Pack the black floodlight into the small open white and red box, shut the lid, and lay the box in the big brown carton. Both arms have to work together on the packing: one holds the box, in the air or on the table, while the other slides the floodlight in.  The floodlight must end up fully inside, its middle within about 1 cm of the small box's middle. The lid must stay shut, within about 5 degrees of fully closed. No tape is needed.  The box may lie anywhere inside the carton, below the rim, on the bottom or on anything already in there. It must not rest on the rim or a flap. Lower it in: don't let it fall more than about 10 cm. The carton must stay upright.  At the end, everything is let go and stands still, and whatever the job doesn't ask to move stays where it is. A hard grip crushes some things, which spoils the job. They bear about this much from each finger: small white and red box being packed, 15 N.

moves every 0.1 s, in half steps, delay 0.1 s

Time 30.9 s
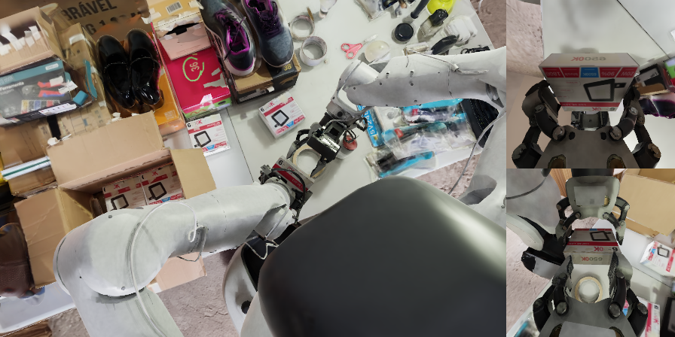C581 R522723286446548431423505564068e614639307 L522731275526592530422502563117e450616240

R542480552 L494482499497492501500
R531486543 L494484499497494501500
R531488543e500478500 L488476500496490502500
R541486549e496476502 L482464499492484502500
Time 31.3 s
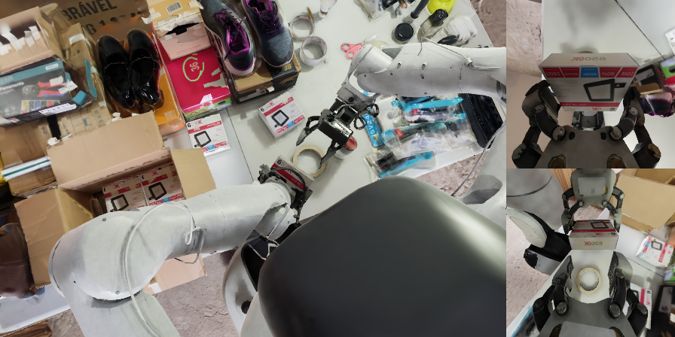C581 R528719293446547431423505564068e617637306 L521728275524592529419502559117e449614239

R543488557 L483456502493482500500
R543488557 L476448502492478502500
R547488559 L470440496489474503500
R534492545 L478452501492482502500
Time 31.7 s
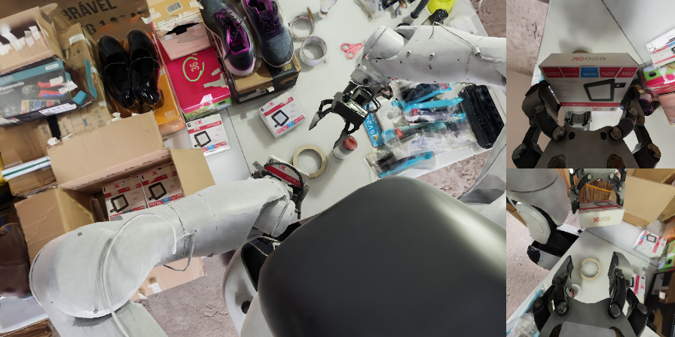C581 R536716303446547431423505564068e617634306 L517719275519595526411505546117e446609236

R521496528 L467460497492484502500
R516496521e483482509 L449462489490480501500
R515498518e478480510 L451466493495482501500
R510500510 L449474489494484503500
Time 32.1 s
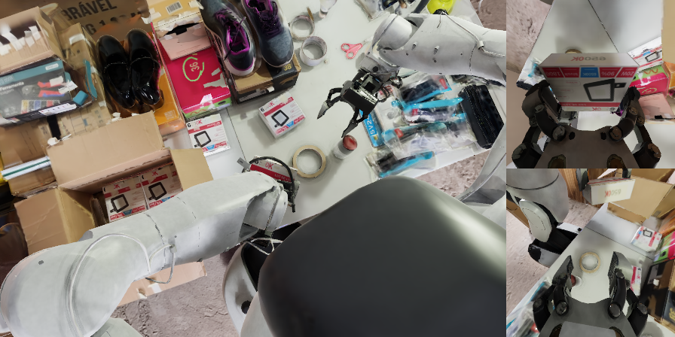C581 R540715308445548431423505564068e616633306 L510711274515596522406507533117e441604230

R504502505 L438476483492484502500
L431476483492482502500
L429480482492482502500
Re484486507 L428484484492484502500
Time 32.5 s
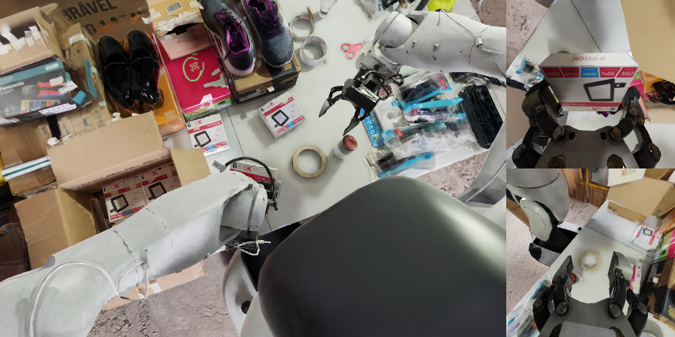C581 R541715309446548431423505564068e614631307 L498706272511598519403507522117e435599222

Re482484508 L429486487492484502500
R503500502 L427490490494484503500
L425494494495486501500
L425496494495486501500
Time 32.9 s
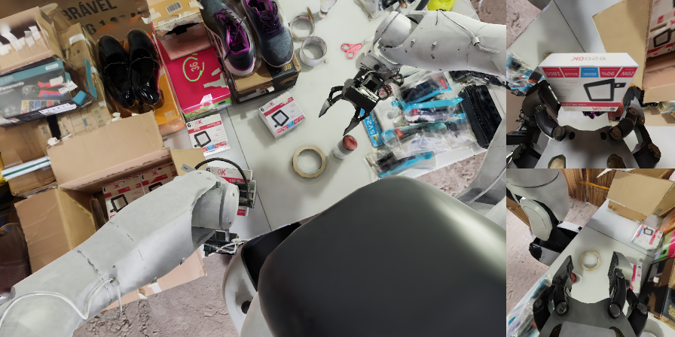C581 R541715309446548431423505564068e612629308 L485704270508599515401507511117e430596214

L423498497494484503500
L422500499492486502500
Re483488506 L424502500495486501500
Re483488506 L422502499495486501500e479508472
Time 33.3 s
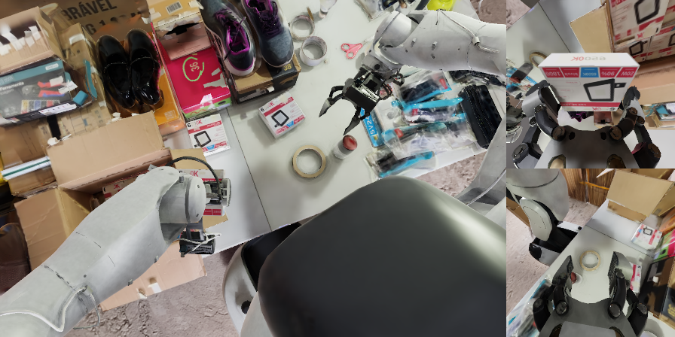C581 R541715309445548431424505564068e612629308 L470703270506599511400506501117e426596208

L423502497493486500500
L424502500493486500500
L423504497495486501500
L423502497495486501500
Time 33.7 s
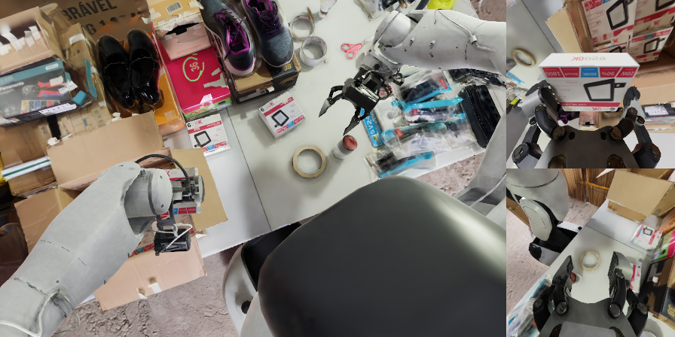C581 R541715309446548431423505564068e610628308 L455704270505600507400505492117e423597204

L425500498493486500500
L422500499494486503500
Re486492504 L422502499494486503500
Re485492505 L424504495493486500500
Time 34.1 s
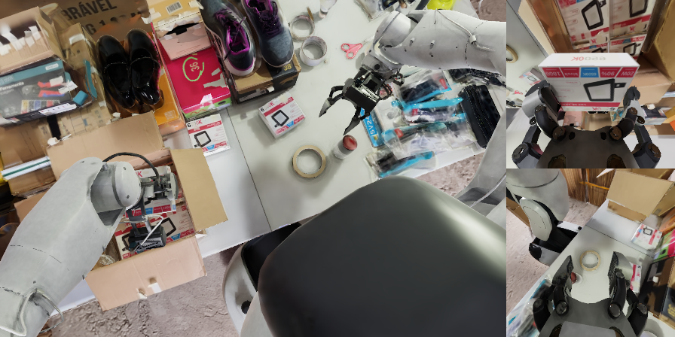C581 R541715309445548431424505564068e610628308 L440704271503600504402504483117e421598201

L424506495495486501500
L423508493495486501500
L431510492493488500500
L434524490495490501500
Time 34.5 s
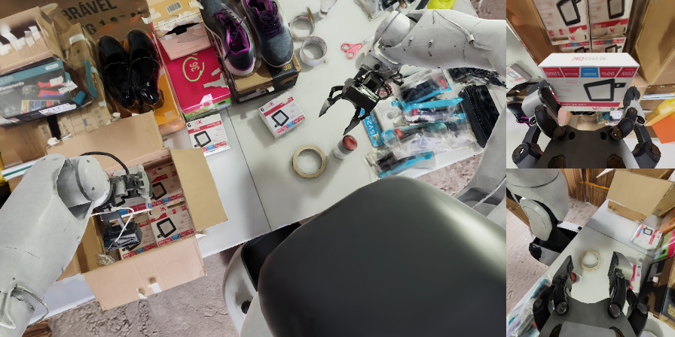C581 R541715309446548431423505564068e609627309 L425705271502600500403502474117e420600201

L437538485495492501500
L453538482496494500500
L466548483e486534501
L477564484
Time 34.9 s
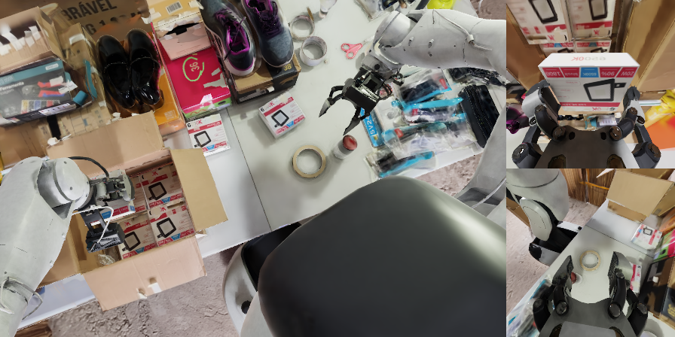C581 R541715309446548431424505564068e609627309 L414711269501600498405501470117e418605202

L486568485
L493568489
L495572493
L500574493
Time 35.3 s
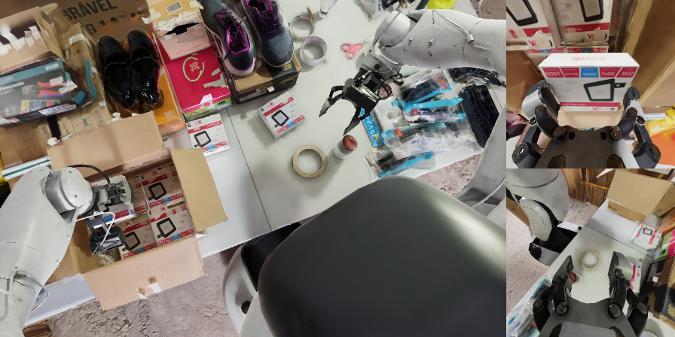C581 R541715309446548431424505564068e609626309 L411724267502600499405501469117e417612204

L501546494
L501538494
Re491496504 L500538500
Re489496503 L502540497
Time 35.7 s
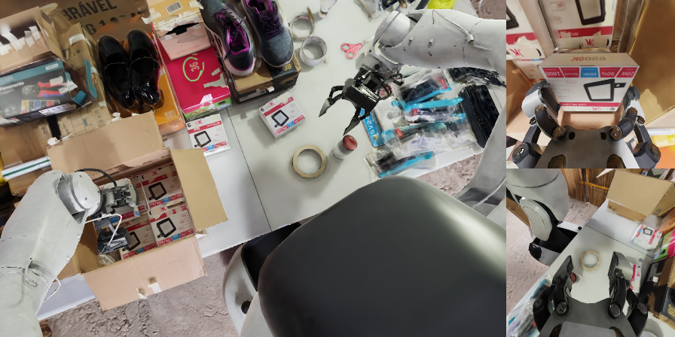C581 R541715309445548431424505564068e608626309 L411733267502600498405501469117e417618207

L504532498
L503526499
L503522499
L502518501
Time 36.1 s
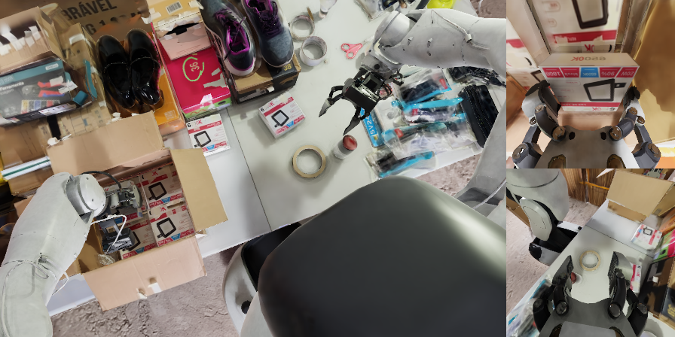C581 R541715309446548431423505564068e608626309 L411739266502600498405501469117e417622209

L503516499
L503514499
L501516498
L502514501
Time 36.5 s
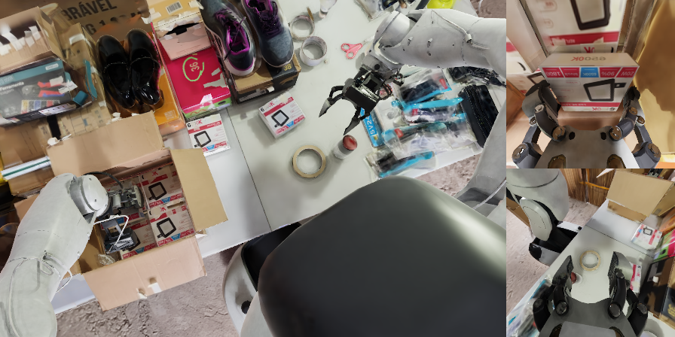C581 R541715309446548431424505564068e607626309 L411742266502600498405501469117e417624210

L503508499
hold
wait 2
L502500501500500500514
hold
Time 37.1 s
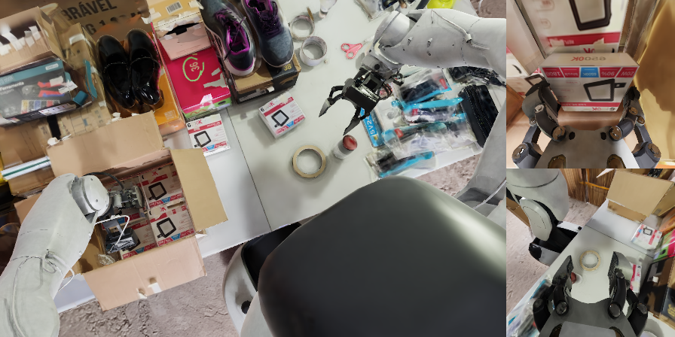C581 R541715309446548431424505564068e607626309 L411744266502600498405501469117e417625210

hold
hold
hold
hold
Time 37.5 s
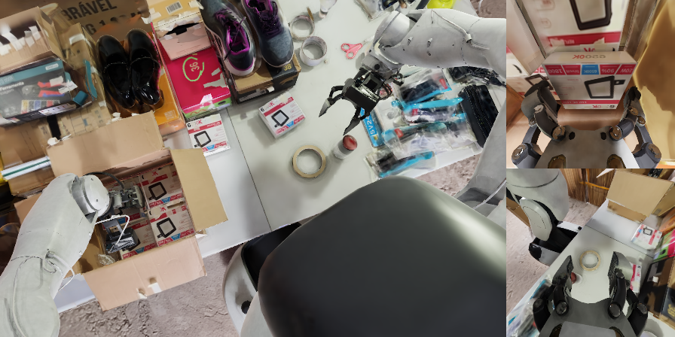C581 R541715309446548431424505564068e607626309 L411744267502600498405501469119e417625210

L501496498
L500490500
L497472501
L495458497
L494434499
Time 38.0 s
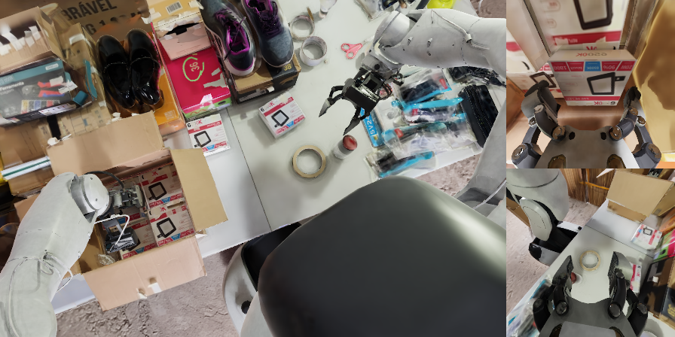C581 R541715309446548431424505564068e607626309 L412740267502600498405501469119e417622209

L497418498
L495400501
L496394500
L495398501
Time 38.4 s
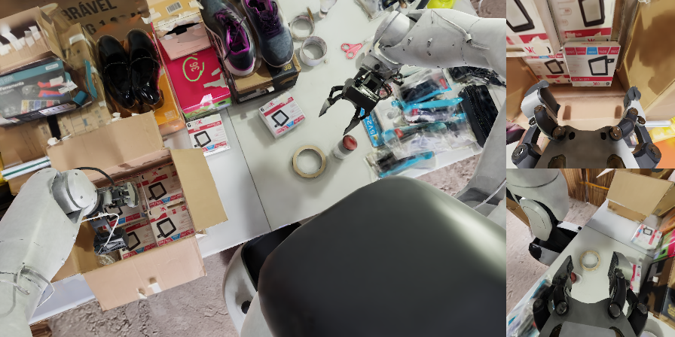C581 R541715309446548431424505564068e607626309 L412726266502600497405501469119e417614205

L496406502
L496434500
L496456500
L497480498
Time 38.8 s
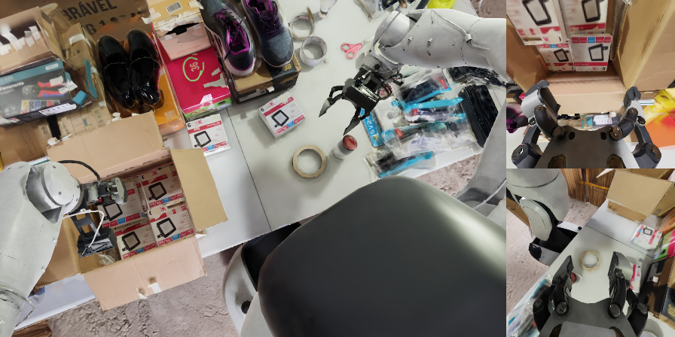C581 R541715309446548431424505564068e607626309 L411708267502600498405501470119e418604199

L497492498
hold
hold
hold
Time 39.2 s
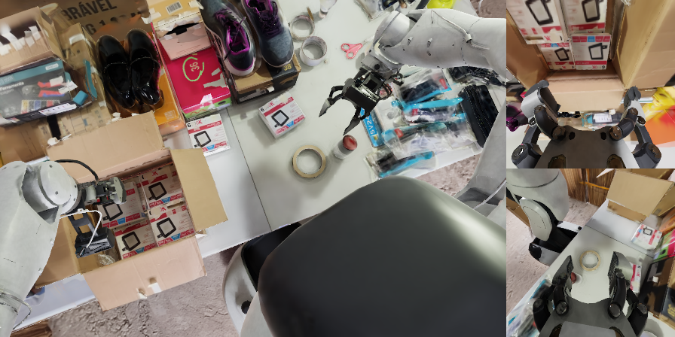C581 R541715309446548431424505564068e607626309 L411706267502600498405501470119e418603198

hold
hold
hold
hold
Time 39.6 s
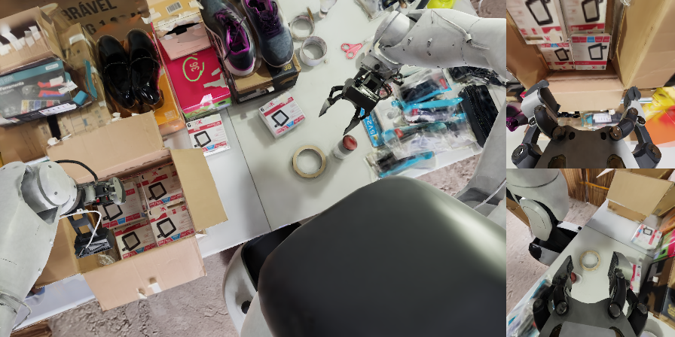C581 R541715309446548431424505564068e607626309 L411706266502600498405501469119e418603198

hold
hold
hold
hold
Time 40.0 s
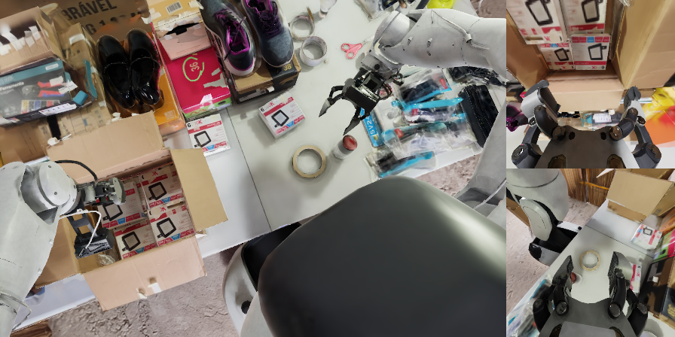C581 R541715309446548431424505564068e607626309 L411706266502600498405501469119e418603198

hold
hold
hold
hold
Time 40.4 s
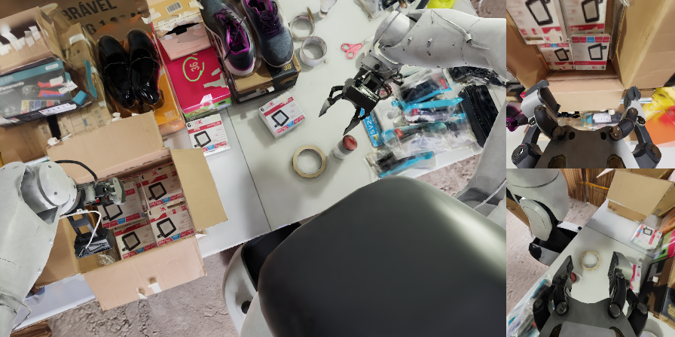C581 R541715309446548431424505564068e607626309 L411706266502600498405501469119e418603198

done
